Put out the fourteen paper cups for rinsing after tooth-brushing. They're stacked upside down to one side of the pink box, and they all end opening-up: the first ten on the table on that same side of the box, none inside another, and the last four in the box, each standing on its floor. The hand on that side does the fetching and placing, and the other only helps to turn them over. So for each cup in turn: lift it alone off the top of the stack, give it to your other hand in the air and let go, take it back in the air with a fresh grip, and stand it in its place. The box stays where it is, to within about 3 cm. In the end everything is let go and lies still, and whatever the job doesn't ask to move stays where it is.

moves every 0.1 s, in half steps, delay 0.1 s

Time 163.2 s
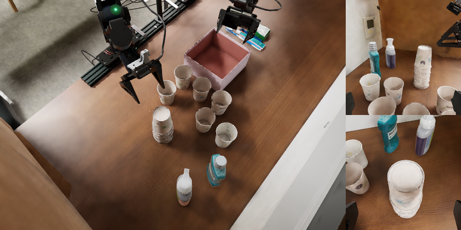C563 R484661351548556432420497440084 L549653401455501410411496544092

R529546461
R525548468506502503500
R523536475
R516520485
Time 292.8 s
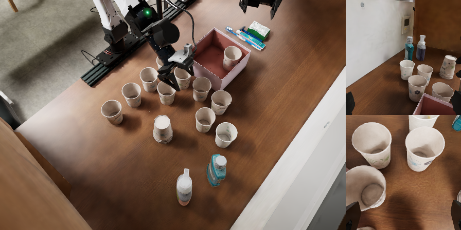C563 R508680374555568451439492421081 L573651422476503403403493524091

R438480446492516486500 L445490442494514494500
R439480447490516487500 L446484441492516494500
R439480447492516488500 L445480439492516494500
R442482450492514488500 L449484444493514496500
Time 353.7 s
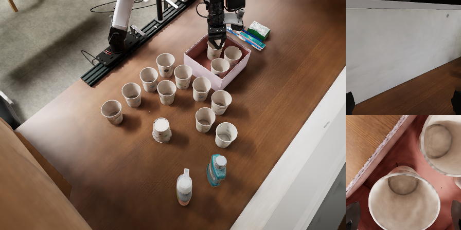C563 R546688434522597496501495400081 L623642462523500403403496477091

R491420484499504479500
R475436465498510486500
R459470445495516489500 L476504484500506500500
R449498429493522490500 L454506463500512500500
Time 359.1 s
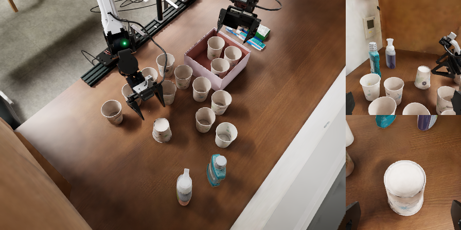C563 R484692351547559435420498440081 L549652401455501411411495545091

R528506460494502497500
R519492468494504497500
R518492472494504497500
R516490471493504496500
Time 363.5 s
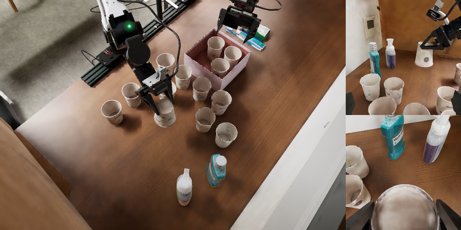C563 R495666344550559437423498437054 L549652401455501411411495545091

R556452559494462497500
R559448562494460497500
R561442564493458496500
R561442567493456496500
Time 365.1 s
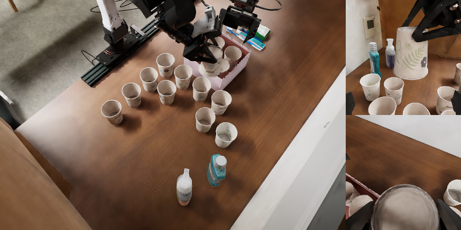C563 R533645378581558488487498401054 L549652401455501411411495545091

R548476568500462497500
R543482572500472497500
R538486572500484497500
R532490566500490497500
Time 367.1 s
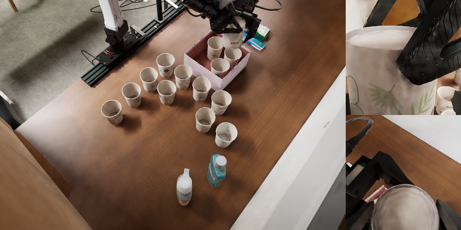C563 R550640402583556504506497400054 L550652401455501411411495545091

R489502505
R491496505
R494496503
hold
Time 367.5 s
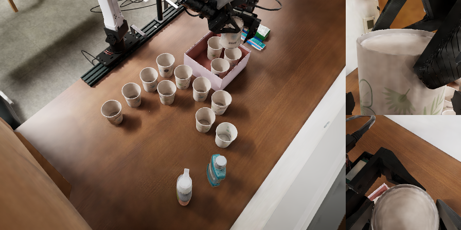C563 R549640403583556504506497400054 L550652401455501411411495545091

R499504501
R500506500
hold
hold
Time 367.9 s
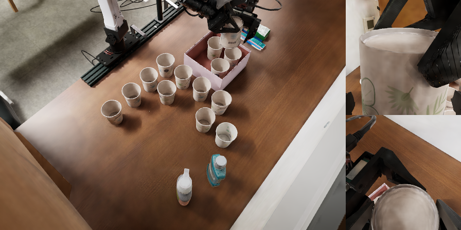C563 R549641403583556504506497400054 L550652401455501411411495545091

hold
L500500500500500500495
L500500500500500500495
L500500500500500500490
L500500500500500500490
L500500500500500500490
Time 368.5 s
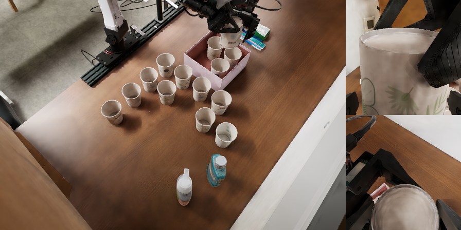C563 R549641403583556504506497400054 L550652401455501411411495545082

L500500500500500500490
L500500500500500500490
L500500500500500500490
L500500500500500500490
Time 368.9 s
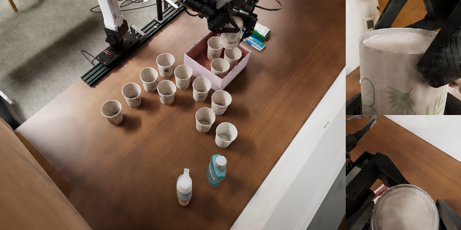C563 R549641403583556504506497400054 L549652401455501411411495545067

L500500500500500500490
L500500500500500500495
R500500500501500501539 L500500500500500500495
R501500501501500501539 L500500500500500500495
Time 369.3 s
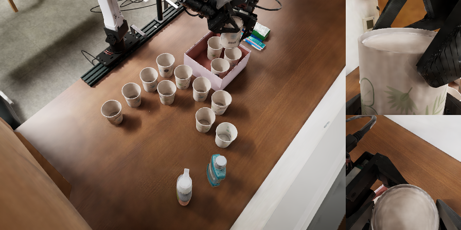C563 R549641403582557504506498400071 L549652401455501411411495545067

R477482499500500500521 L500500500500500500505
R453462495
R451452497
R445438497493504487500
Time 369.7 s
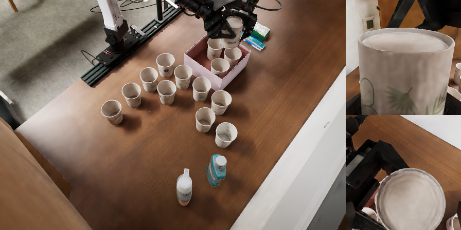C563 R544641403580560506506502400092 L549652401455501411411495545067

R443442504491508484500
R449472507491520481500 L500500500522500540500
R464498506492530480500 L500500500542500582500
R476522504495540480500 L500500500559500615500
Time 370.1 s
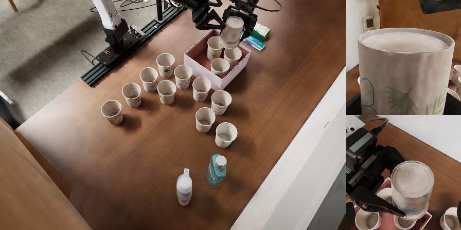C563 R536634405587550497500495400092 L550653401455501411412481544067

R480536505499546482500 L500500500569500633500
R479538501499550482500 L500500500573500643500
R476534495499554482500 L500500500575500646500
R478532488499556479500 L500500500577500648500
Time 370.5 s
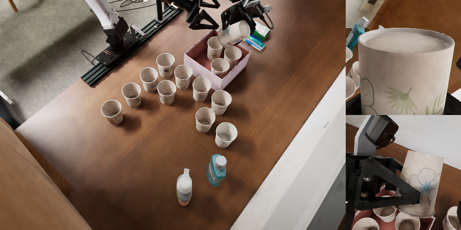C563 R534641411591539482483494402092 L550654401455501411446420526067

R476530484498558477500 L500500500577500648500
R495532472498550483500 L500498500577500651500
R510530461499542487500 L500498500573500641500
R512522461500532494500 L500498500557500609500
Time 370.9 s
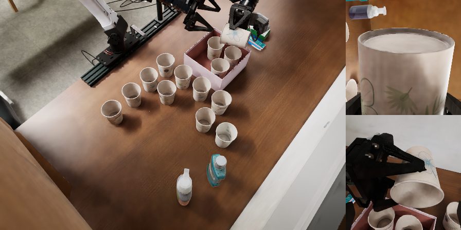C563 R535645411589526464463496407092 L550656401455502411513401491067

R514526468501522501500 L500498500535500569500
R516514474500514500500 L501498499519500537500
R519506476499510499500 L500498500511500520500
R518500478499508499500 L500498500507500510500
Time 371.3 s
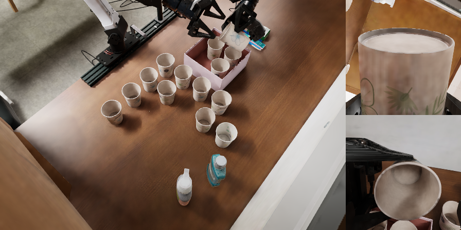C563 R538650409587528459459496409092 L549656401455502411538410478067

R516492479497508497500 L500498500503500506500
R518486478497508494500
R518480478497506494500
R518476478497506494500 L500496500
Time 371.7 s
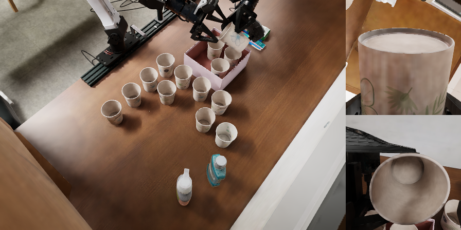C563 R540653408586530459458496409092 L549656402455503411542412476067

R516472479497506491500
R513468485497506491500
R509470486497506491500
R507468487497504491500
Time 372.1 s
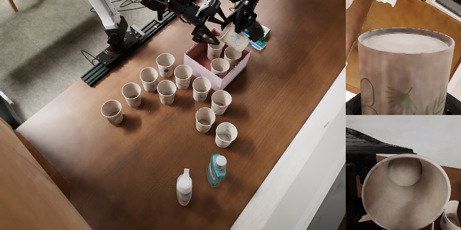C563 R541654406585530458457496410092 L549656402455503411542412476067

R507470487496504493500
R507472487496504493500
R506476489497504494500
R502486493
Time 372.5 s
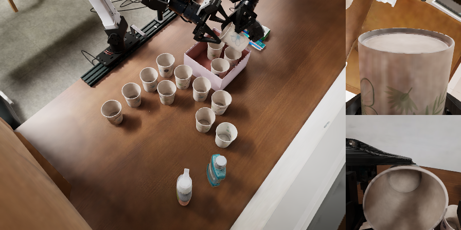C563 R542651406586527457457496410092 L549656401455503411542412476067

R500494494
R499498496
hold
hold
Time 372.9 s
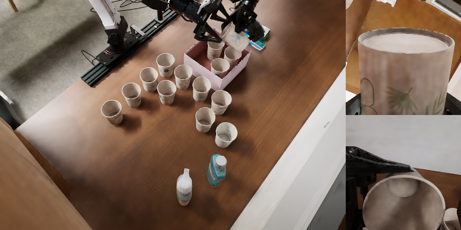C563 R542650405586527457456496410092 L549656401455503411542412476067

hold
hold
hold
R500502500500500500495
R500502500500500500495
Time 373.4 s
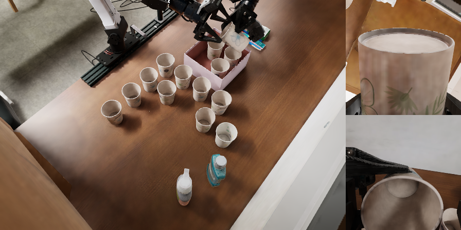C563 R542650405586527456455496411090 L549656401455503411542412476067

R500502500500500500490
R500502500500500500490
R500500500500500500490
R500502500500500500490
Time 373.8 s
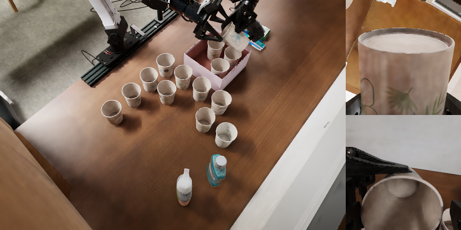C563 R542650405586527457456496410076 L549656401455503411542412476067

R499500499500502500490
R497500497500502500490
R497500497499502501490
R497500497499502501495
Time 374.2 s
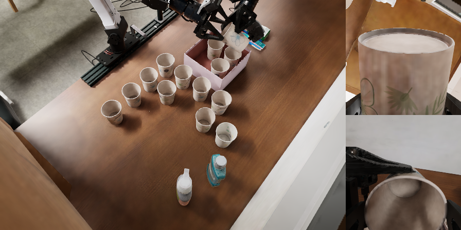C563 R543650405586527457457497410071 L549656401455503411542412476067

R497500497500502500495
R497500497500502500495
R497500497500502500505
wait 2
L500498500500500500526
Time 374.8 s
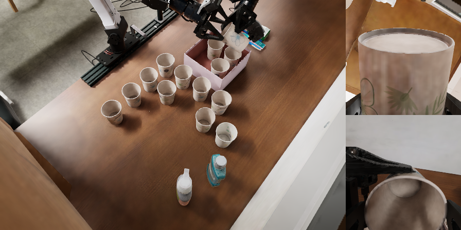C563 R543650405586527457457497410071 L549656401455503411542412476067

L500498500500500500526
L513500526500500500514
R503500509 L526500553
R504502510 L529500563
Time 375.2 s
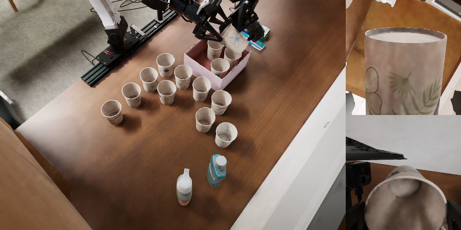C563 R542650404585527454453496412071 L550656402455502411542412477091

R504502510 L533504576
R504502510 L530510581
R503502509 L525516576504504502500
R500506511501492510500 L535510569504498502500
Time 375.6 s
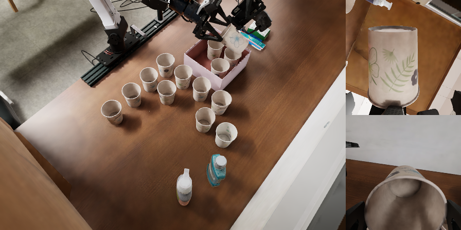C563 R542650404585527455454496411071 L558654414458502409542412479091

R495512515505490520500 L542506565503492503500
R495502515505488523500 L553506565503484503500
R500480514504488516500 L559508565504482504500
R498478513504488516500 L562506562504480504500
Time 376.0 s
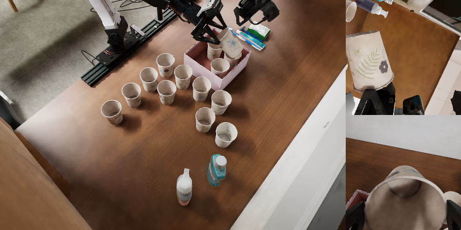C563 R540656406582542460459492409071 L567652421464501407542411483091

R498482513504488516500 L563506561504480504500
R498486513505488517500 L562508560506480506500
R498488513504488518500 L562512560507480507500
R501496513505488520500 L561512558506480506500
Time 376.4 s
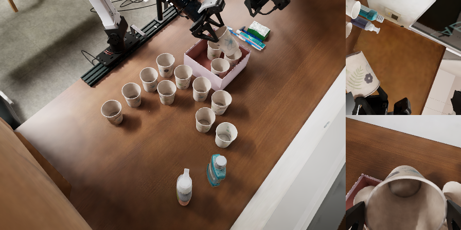C563 R538655409576556467467491406071 L581649431478501402544411489091

R503502511505486523500 L562510560504480507500
R503506511505486523500 L561510558504480507500
R501506513505486523500 L561510558504480507500
R502504514505486523500 L562508557504480507500
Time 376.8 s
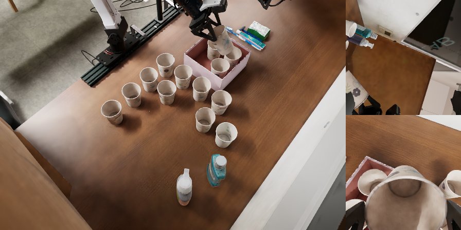C563 R537657411569568474475490404071 L593648440491501400545411495091

R502506514505488523500 L565504557503480506500
R503506511505488523500 L566498555501480504500
R503508511505488523500 L568490554500478503500
R504508513506486524500 L571490551500478503500
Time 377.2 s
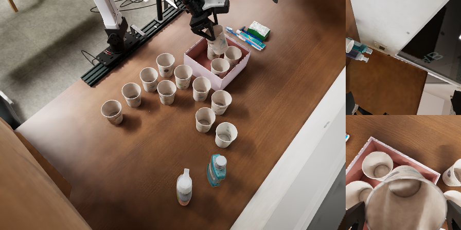C563 R535658413558579481482490402071 L604648449503501400546411500091

R502508514505486526500 L574492551501478504500
R504508513505486523500 L572496550503478506500
R504506510504488518500 L568502546501480507500
R504506510504490516500 L560508537500482506500
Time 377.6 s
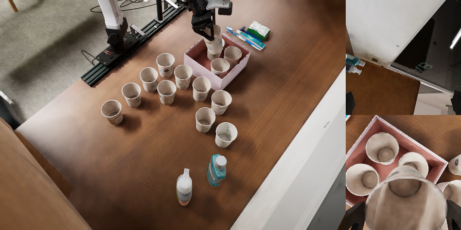C563 R534660415547587486489491401071 L613644456513501401545411505091

R504506510504490513500 L554514531501484507500
R505504509503492511500 L549520525501486510500
R507504507501494507500 L538520519501488510500
R504508510504492516500 L528524512501492510500
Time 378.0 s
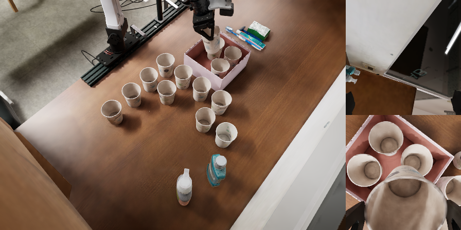C563 R534660415541591490493492401071 L620642460519500402543410508091

R500512514505490523500 L521526508503494511500
R502514514506488524500 L520526506503496511500
R502514514505486523500 L518524508501496510500
R504512516507486521500 L517522506503496509500
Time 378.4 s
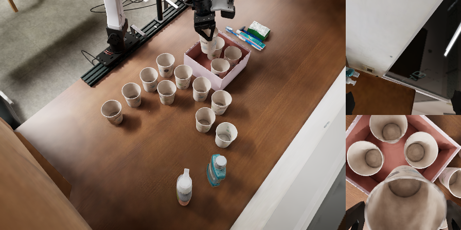C563 R532662416527596494498494400071 L621643461521501402544411509091

R504512518507486521500 L513522505501496507500
R505512517505488517500 L507512502
R508508514503490509500 L504506502
R507504510501494504500
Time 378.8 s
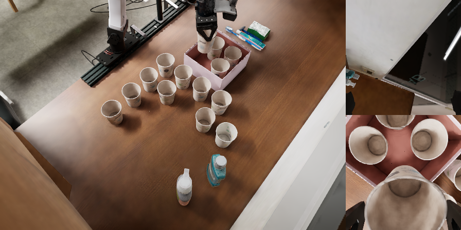C563 R532663418518598498503497400071 L623645461522502403546412508091

R505504509
R507504507
R507506507
R504506507
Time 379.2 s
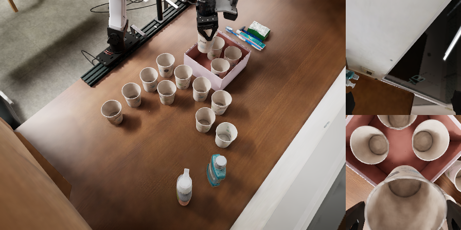C563 R533663418517599498504497400071 L623645462523502403546412509091

R503504506
hold
hold
hold
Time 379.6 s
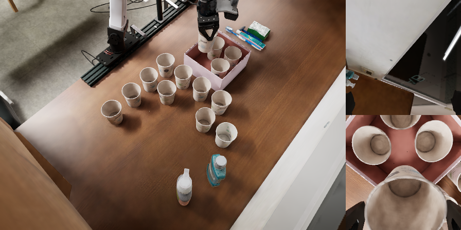C563 R533664419516599498505498400071 L623645462523502403546412509091

hold
R499528501
R499554501
R491584503
R484592504
R483562502
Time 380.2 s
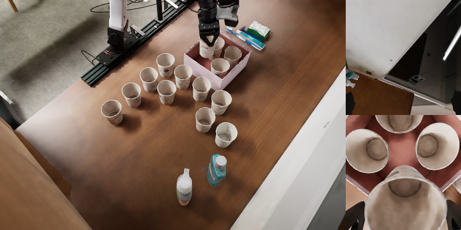C563 R535675419517598498505497400071 L623645462523502403546412509091

R483554502
R489552503
R486556502
R483544502
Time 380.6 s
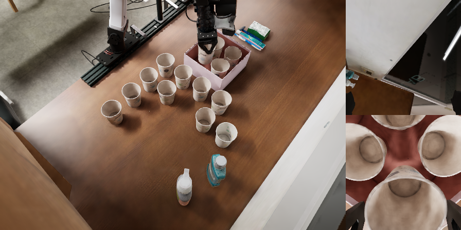C563 R534683419518598498505497400071 L623645462523502403546412509091

R486540502
R487538501
R487536501
R486536502
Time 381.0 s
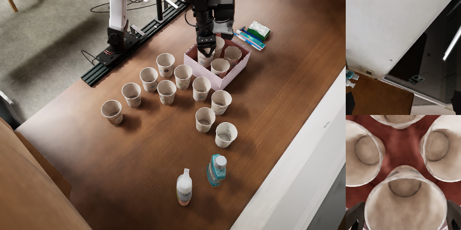C563 R534686419518598498505497400071 L623645462523502403546412509091

R487536501
R486536502
R486536502
R486534502
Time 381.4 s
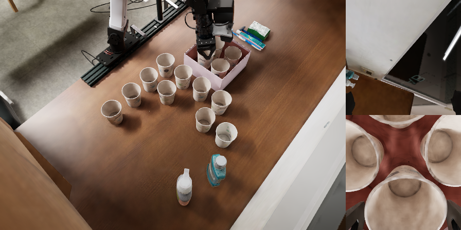C563 R534690419518598498505497400071 L623645462523502403546412509091

R486528502
R486522502
R487520501
R487518501
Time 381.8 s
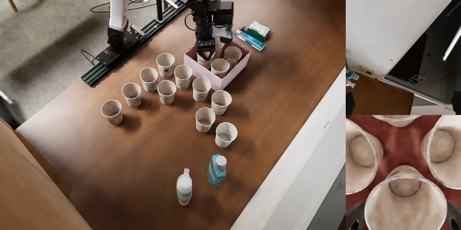C563 R534691419518598498505497400071 L623645462523502403547412509091

R487518501
R486518502
R487514501
R494508500
hold
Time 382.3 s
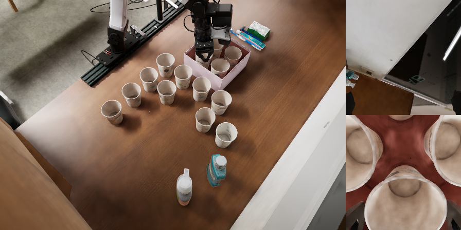C563 R533693419516599499505498400071 L623646462523502403547412509091

hold
hold
hold
R499500499500500500514
R499500499500500500510
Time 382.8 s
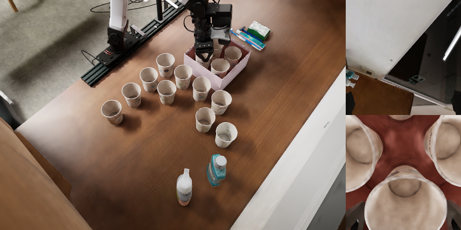C563 R533693419516599499505498400073 L623646462523502403547412509091

R503472500499500490500
R507442499498500480500
R509414497495500472500
R511390497494500464500
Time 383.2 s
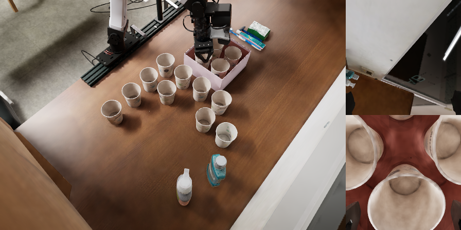C563 R533691419519598498505497400081 L623646462523502403547412509091

R497380500494500473500
R482382504496500484500
R463396505497500489500
R459402506496500484500
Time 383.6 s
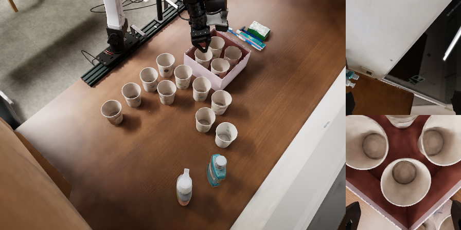C563 R529678420526596497505495400081 L623646462523502403547412509091

R447416509498500486500
R462438506497500489500
R463456505499500493500
R462470506
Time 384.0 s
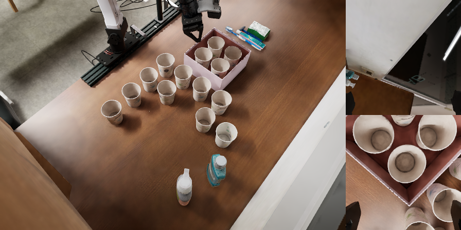C563 R522666421531595496505494400081 L623646462523502403547412509091

R460470507
R464470506
R469472505
R473478504
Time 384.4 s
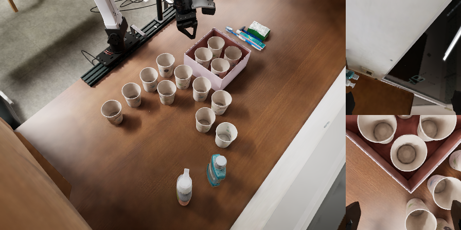C563 R517664422531595496505494400081 L623646462523502403547412509091

R476480504
R476480504
R476480504
R477480505
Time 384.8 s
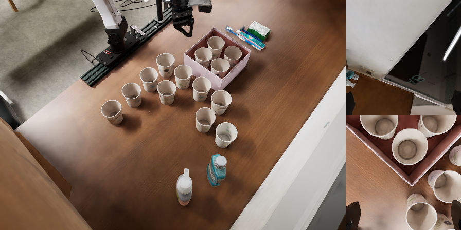C563 R514662423531595496505494400081 L623646462523502403547412509091

R482484504
R486486502
R490488501
R490488501
